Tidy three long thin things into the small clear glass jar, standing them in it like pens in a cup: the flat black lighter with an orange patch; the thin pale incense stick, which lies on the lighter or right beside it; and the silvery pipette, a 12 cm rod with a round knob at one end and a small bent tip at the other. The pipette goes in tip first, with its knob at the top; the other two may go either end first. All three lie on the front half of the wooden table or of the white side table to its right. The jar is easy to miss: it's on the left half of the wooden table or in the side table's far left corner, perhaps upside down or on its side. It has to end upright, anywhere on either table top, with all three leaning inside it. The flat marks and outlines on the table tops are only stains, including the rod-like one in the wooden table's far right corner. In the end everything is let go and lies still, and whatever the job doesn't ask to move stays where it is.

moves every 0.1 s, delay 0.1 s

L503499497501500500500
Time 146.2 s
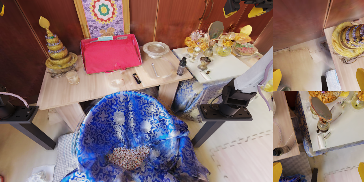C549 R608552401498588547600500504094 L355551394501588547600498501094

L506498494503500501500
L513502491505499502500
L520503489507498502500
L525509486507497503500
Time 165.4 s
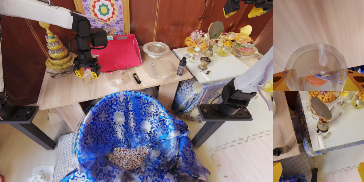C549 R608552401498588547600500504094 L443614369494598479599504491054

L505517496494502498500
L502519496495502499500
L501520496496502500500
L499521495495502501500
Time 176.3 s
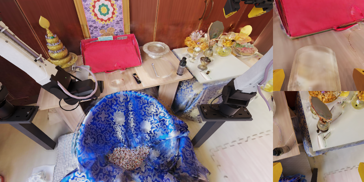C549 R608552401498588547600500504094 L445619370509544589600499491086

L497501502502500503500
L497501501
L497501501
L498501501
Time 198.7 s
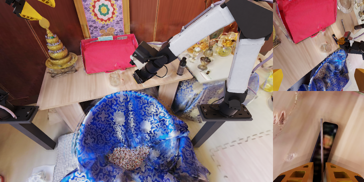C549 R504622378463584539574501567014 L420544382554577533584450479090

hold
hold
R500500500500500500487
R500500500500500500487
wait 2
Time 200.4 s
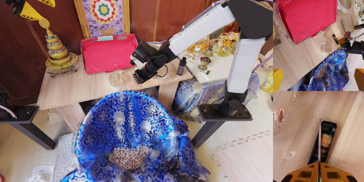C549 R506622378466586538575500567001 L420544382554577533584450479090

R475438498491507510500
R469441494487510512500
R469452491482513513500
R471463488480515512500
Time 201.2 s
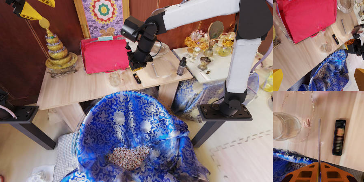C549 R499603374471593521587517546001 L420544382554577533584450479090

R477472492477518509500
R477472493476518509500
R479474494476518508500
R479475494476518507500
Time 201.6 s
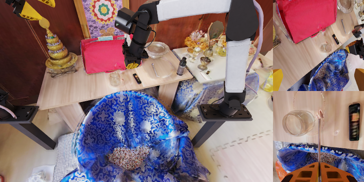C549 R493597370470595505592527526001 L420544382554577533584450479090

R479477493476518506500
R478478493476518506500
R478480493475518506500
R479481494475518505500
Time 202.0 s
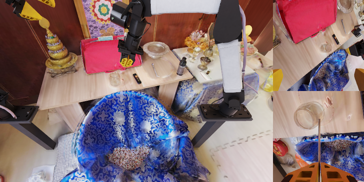C549 R488593367468594490595532503001 L420544382554577533584450479090

R480482494474518505500
R480482494474517504500
R480482495474517504500
R479482496474517504500
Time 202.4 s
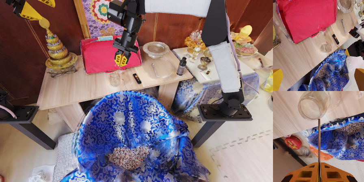C549 R483590365464589473592530476001 L420544382554577533584450479090

R481483497474516503500
R482483498474516502500
R484484501476515503500
R486485503477513503500
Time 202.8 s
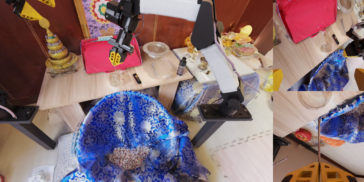C549 R478588364460583461588523458001 L420544382554577533584450479090

R490488506482510503500
R493491508487506503500
R497493508491504503500
R497493509493503504500
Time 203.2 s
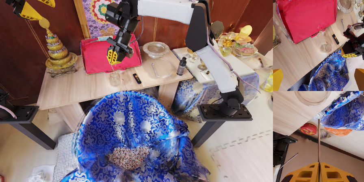C549 R475589365455576453582514445001 L420544382554577533584450479090

R498494510494503504500
R499495509494502504500
R498495507495502503500
R498495505496501503500
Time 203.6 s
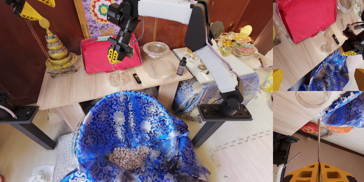C549 R475589367454574451581512442001 L420544382554577533584450479090

R497494504497501503500
R497492503497500504500
R497491503497500504500
R497491504498500504500
R498491504498500504500
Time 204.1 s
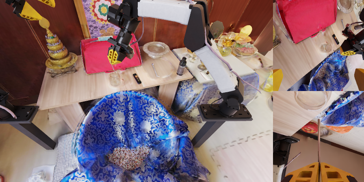C549 R475589367454574450581511442001 L420544382554577533584450479090

R498491504498500504500
R498491504498500504500
R498491504498500504500
R498491504498500504500
R498491503498500504500
R498491504498500504500
R499492504498500503500
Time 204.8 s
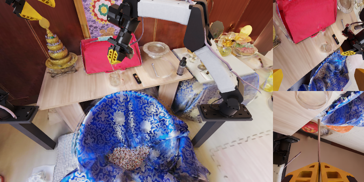C549 R475589367454573450581511442001 L420544382554577533584450479090

R499493503499500503500
R499494503499500503500
R500495502
R500495502
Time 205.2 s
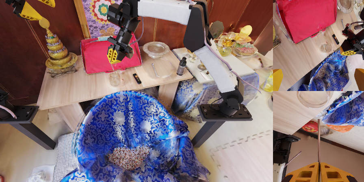C549 R474589367453573450580511442001 L420544382554577533584450479090

R500495502
R500495502
R500495502
R500495502
R500496502
R499496501
R499497500
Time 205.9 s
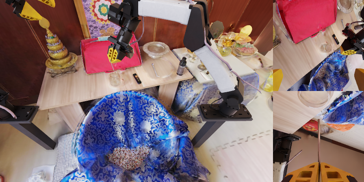C549 R475588368453572449580511441001 L420544382554577533584450479090

R499497500
R499500500
R500503500500500500500
R500506499
R502509499499500498500
R503508498
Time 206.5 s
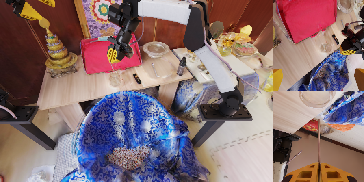C549 R474589368452572449580512441001 L420544382554577533584450479090

R502508498
R501511499
R500511499
R500508499
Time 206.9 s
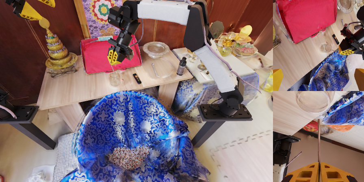C549 R474591368453572449580511441001 L420544382554577533584450479090

R501510499
R502511500
R502512500500499498500
R502512500
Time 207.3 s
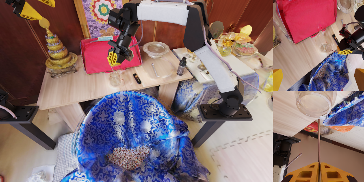C549 R474593368453572449580511441001 L420544382554577533584450479090

R501513501
R502515501501500498500
R502517501
R503517502502500497500
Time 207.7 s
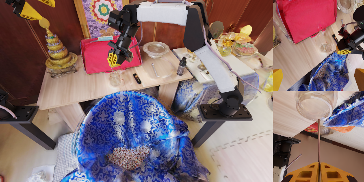C549 R474595368453572449580511441001 L420544382554577533584450479090

R502514502502500498500
R503515503503500498500
R503516503503500497500
R504515503503500497500
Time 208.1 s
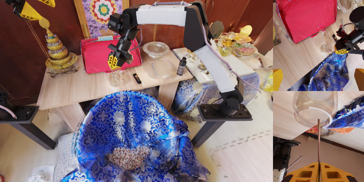C549 R474598368453572449580511441001 L420544382554577533584450479090

R503512503503500498500
R504515503503500497500
R503515504504500497500
R503515504504500497500
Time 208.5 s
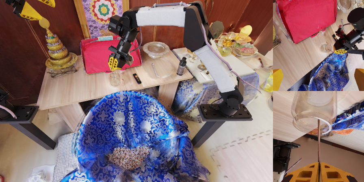C549 R474600369453573450580511441001 L420544382554577533584450479090

R503517504504500497500
R504518504504500497500
R504518504504500497500
R504518504504500497500
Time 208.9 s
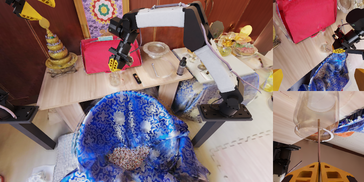C549 R474602369453574451580512441001 L420544382554577533584450479090

R503515504504500497500
R503512503503500497500
R503511503503500498500
R503510502502500498500
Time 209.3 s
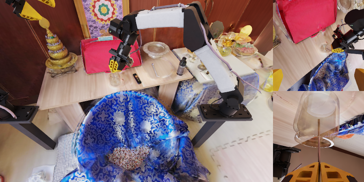C549 R474604370453575453580512441001 L420544382554577533584450479090

R504510502502500497500
R504509502502500497500
R504508502502500497500
R504508502502500497500
R503508502502500498500
R504508502502500498500
R504508501502500497500
R504508502502500497500
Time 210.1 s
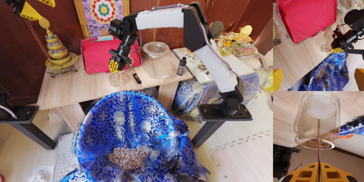C549 R474605370453575453580512441001 L420544382554577533584450479090

R503507502502500498500
R503507502
R503507502502500498500
R503507502502500498500
R503508502502500498500
R503507501
R502505501
R502503501
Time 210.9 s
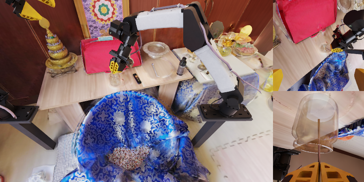C549 R474606370454576453580512441001 L420544382554577533584450479090

R501502501
R501502501
R501502501
R501502501
R501502501
R501502501
R501501500
R500500499500500500500
R500499499500500500522
R499498499500500500522
